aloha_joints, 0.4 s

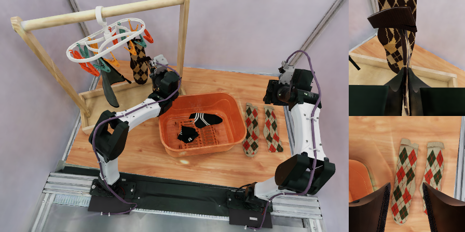R joints -11 91 89 -44 -8 -8, 408 -367 231, 70 0 -72, 0 -100 0, 50. L joints -33 108 78 25 -68 -6, 487 177 254, 82 58 -4, 58 -81 3, 5. Camera -118 36 944, 49 2 -87, 8 -100 2
[-0.584, 1.878, 1.366, 0.429, -1.194, -0.104, 0.06, -0.190, 1.593, 1.553, -0.776, -0.138, -0.142, 0.58]

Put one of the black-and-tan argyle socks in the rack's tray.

[-0.506, 1.816, 1.101, 0.549, -1.056, -0.371, 0.00, -0.190, 1.593, 1.553, -0.776, -0.138, -0.142, 0.60]
